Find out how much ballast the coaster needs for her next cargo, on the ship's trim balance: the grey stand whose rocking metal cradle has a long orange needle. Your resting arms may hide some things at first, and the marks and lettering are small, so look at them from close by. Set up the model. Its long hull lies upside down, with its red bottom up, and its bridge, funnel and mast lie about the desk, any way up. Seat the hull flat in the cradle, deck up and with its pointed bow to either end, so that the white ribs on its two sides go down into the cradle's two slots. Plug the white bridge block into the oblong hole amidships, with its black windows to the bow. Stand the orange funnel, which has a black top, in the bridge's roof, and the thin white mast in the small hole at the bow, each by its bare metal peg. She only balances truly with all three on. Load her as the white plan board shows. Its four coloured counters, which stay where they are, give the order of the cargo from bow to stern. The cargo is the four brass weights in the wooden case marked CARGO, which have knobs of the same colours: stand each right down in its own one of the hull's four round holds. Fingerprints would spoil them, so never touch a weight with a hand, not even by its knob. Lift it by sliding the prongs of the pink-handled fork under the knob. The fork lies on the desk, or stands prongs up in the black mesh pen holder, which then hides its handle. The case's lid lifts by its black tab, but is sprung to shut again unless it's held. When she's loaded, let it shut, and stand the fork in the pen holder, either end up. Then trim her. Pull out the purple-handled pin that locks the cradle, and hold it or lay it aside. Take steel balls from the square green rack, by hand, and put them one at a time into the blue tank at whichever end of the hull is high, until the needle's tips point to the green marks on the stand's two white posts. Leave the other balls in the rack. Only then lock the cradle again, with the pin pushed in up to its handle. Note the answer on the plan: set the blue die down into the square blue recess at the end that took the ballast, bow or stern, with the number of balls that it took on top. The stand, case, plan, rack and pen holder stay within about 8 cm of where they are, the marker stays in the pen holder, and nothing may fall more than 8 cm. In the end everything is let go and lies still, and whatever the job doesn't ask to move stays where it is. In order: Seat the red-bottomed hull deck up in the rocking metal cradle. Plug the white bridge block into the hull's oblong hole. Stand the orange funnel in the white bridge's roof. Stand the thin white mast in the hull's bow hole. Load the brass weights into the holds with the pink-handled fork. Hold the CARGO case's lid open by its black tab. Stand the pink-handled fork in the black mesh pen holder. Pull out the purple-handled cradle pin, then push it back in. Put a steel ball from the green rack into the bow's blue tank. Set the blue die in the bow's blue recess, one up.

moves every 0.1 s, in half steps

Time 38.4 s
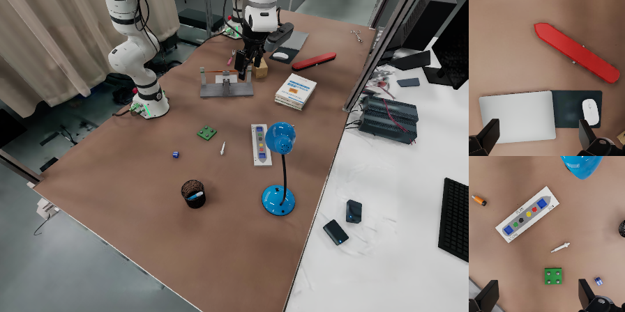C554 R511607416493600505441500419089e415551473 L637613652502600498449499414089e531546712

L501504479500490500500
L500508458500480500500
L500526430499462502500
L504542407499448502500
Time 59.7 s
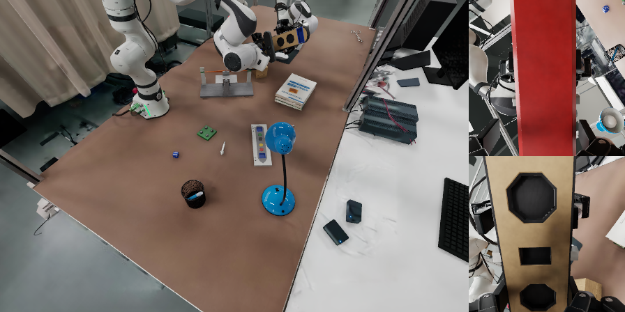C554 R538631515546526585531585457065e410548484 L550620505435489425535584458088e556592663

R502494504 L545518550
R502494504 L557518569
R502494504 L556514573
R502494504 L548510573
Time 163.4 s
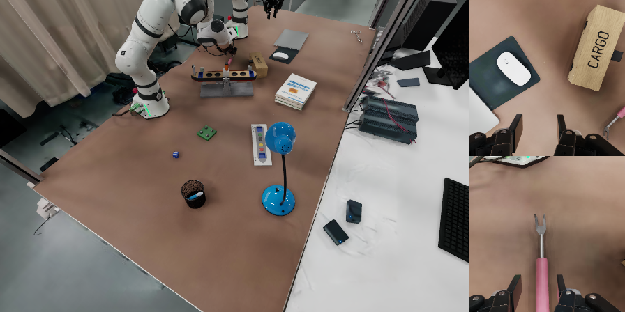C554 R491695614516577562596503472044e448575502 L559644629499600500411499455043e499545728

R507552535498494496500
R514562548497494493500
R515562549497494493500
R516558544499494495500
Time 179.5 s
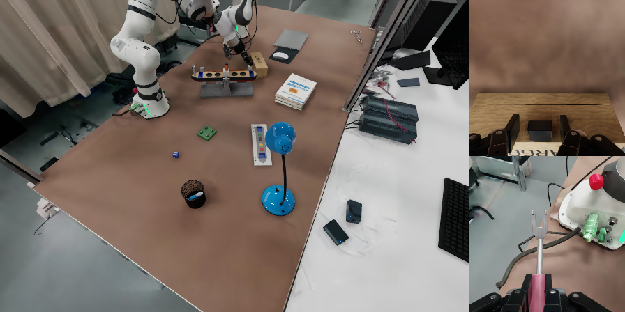C554 R458677680506577563600500490018e416575547 L527697590556582511481499598050e522565668

hold
hold
L502498501500500500460
L502498501500500500460
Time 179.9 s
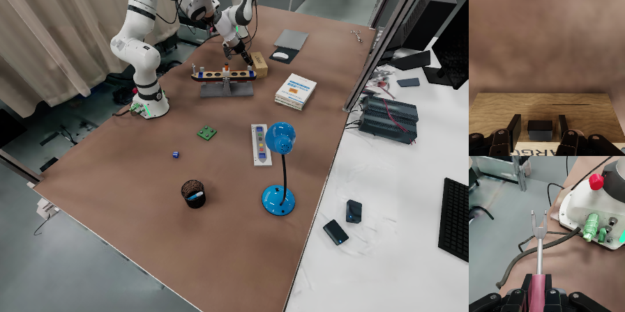C554 R458677680506577563600500490018e416575547 L527697590556582512481499598046e522565668

L502498501500500500460
L502498501500500500464
L502498501500500500473
L502498501500500500473
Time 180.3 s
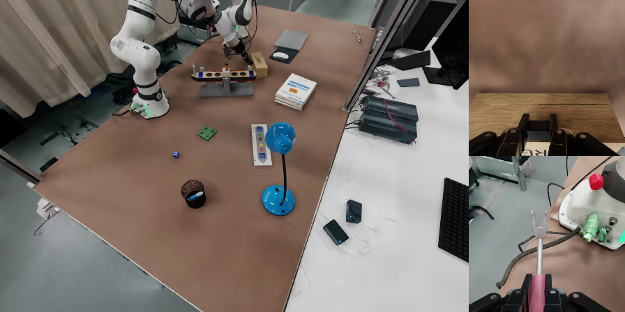C554 R459677680506577563600500490018e416575547 L527697590556582512481499598027e522564669

L502498501500500500473
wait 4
R510500483498504503490 L504488500498500511490
R518498466496506507490 L509480501496500523490
R531498440492512514490 L514472504494500534490
R536492419489516519490 L519466504492500542490
R531490416487516522490 L519466504493502540490
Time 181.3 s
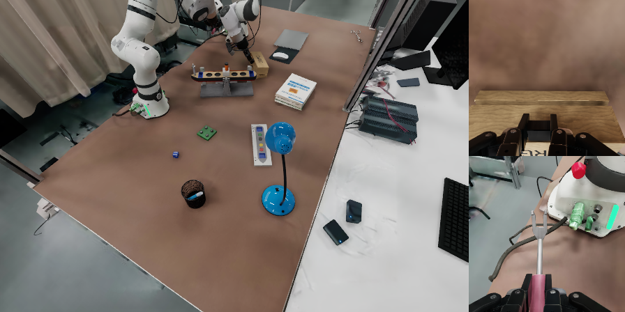C554 R463678675507579561599503485018e417573545 L528695590546588510480499598027e525561674

R528486410485518526490 L522466506493502540490
R526486406481522528490 L524468507493504540490
R520488416482520526490 L522472506493504535490
R521490415482522526490 L525470505492504537490
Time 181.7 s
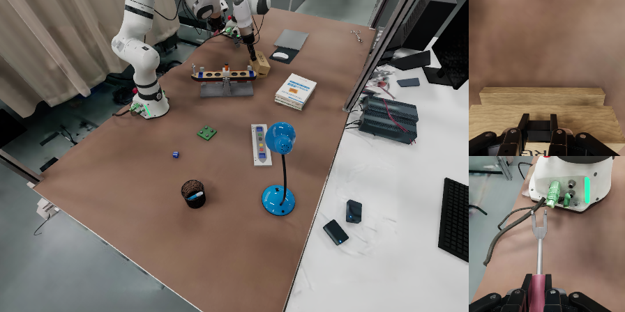C554 R471677662504584554595513472018e417568539 L532691591525597506480499598027e528556683

R523490411479526527490 L528470507493504540490
R516492426483522525490 L525474505494504534490
R520492423481524524490 L528476507492504537490
R520492419478526524490 L531476507491504539490
